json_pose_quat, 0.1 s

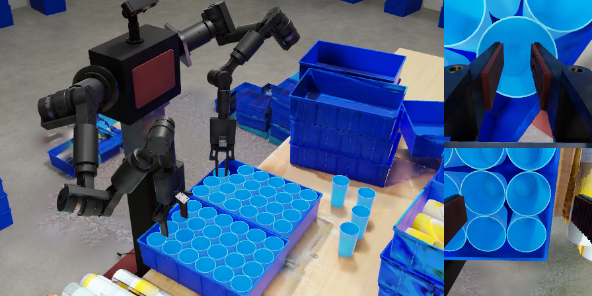R 446 -430 195, 3 1 -100, 2 -100 -1, 86. L 351 -38 104, 18 -31 -93, -81 -58 4, 25. Camera 1207 -1295 1268, -46 68 -56, 83 56 0
{"right": {"position": [0.446, -0.430, 0.195], "rotation": [0.005, -1.000, -0.009, -0.014], "gripper": 0.086}, "left": {"position": [0.351, -0.038, 0.104], "rotation": [0.100, 0.875, -0.448, 0.152], "gripper": 0.025}}

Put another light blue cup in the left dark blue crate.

{"left": {"position": [0.351, -0.038, 0.103], "gripper": 0.024}}
